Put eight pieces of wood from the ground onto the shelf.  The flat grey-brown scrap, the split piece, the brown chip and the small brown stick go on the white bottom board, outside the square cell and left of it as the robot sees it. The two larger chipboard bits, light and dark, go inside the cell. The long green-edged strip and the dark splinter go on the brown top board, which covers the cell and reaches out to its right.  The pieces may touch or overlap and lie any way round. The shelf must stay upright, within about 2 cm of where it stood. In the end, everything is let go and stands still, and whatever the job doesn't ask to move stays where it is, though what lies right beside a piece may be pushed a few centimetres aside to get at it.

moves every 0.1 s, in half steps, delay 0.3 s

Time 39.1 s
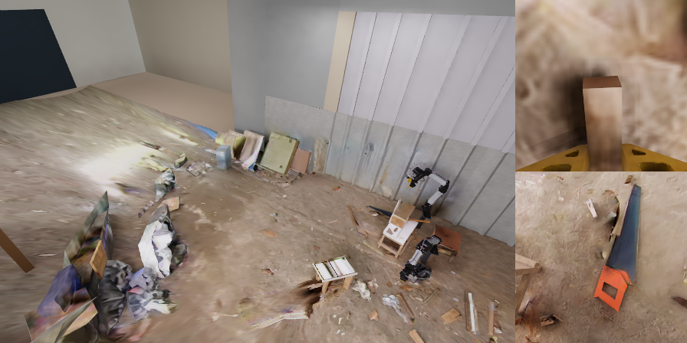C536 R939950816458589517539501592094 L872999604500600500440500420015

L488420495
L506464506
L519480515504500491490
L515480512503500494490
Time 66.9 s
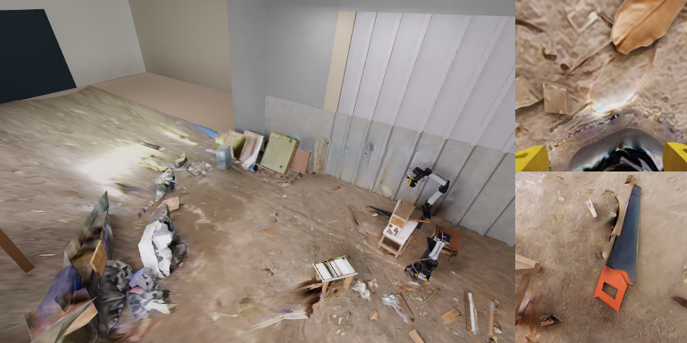C536 R939950816458589517539501592094 L894999582493600494427499568059

L528528492496514509500
L507522501499512507500
L495518507500508509500
L490518512502506508500
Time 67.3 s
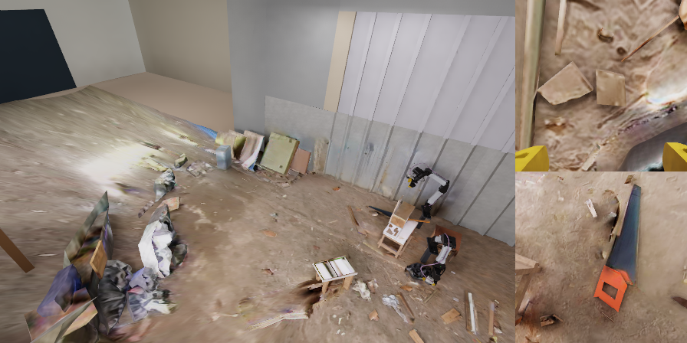C536 R939950816458589517539501592094 L909999576493599492429501570059

L491518514504504507500
L491518514504504507500
L492518515506502506500
L494514514506502506500
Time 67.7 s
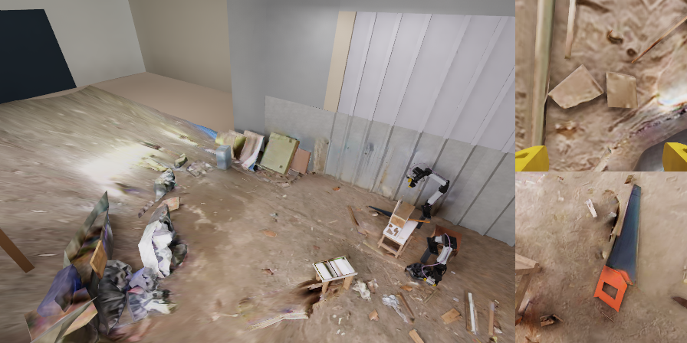C536 R939950816458589517539501592094 L910999575492599490431502572059

L496508509
L496502502
hold
hold
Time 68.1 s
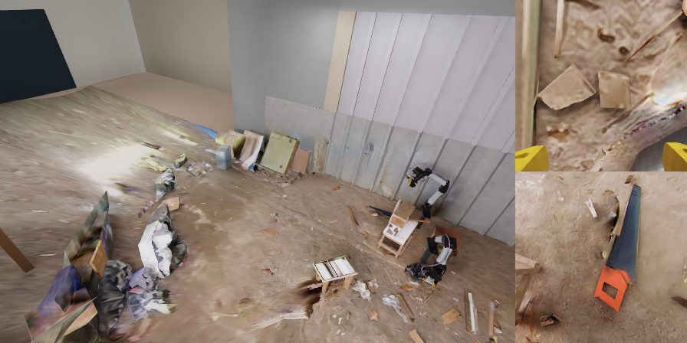C536 R939950816458589517539501592094 L910999576490599492432499573059

hold
hold
L499504498499492498500
L497506495498486501500
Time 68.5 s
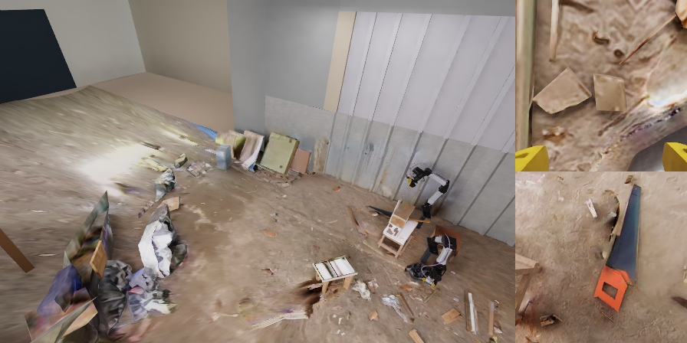C536 R939950816458589517539501592094 L909999577488599492432498573059

L499514494500470500500
L499518494500460500500
L500522496502448499500
L498522492502444499500
L499522489502440499500
L498520488501438497500
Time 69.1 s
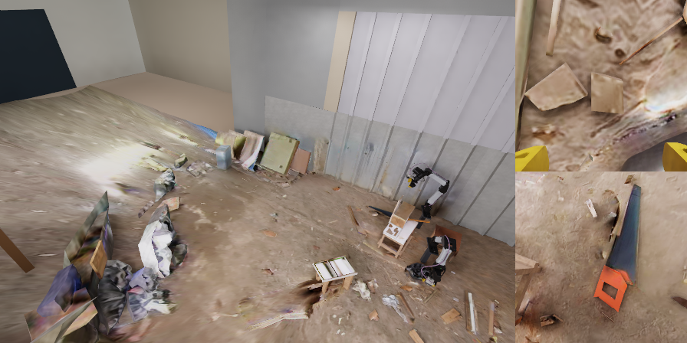C536 R939950816458589517539501592094 L909999578489599493424496565059

L500520487501436497500
L499520489503436496500
L502522490503436496500
L503522494503436494500
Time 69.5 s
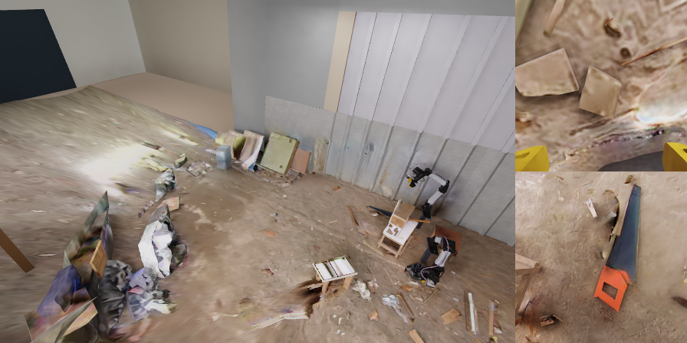C536 R939950816458589517539501592094 L909999579490599495411494545059

L503522494503438494500
L504522495503438494500
L505524497503436494500
L508524498505436493500
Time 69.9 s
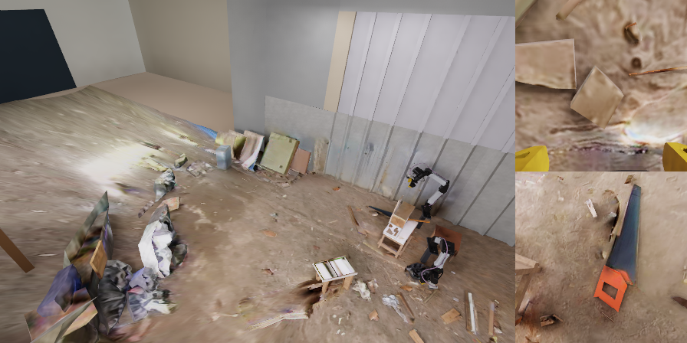C536 R939950816458589517539501592094 L909999579492600495401493514059

L508524498504436491500
L506522499504438491500
L507522501506438490496
L508524502506438490500
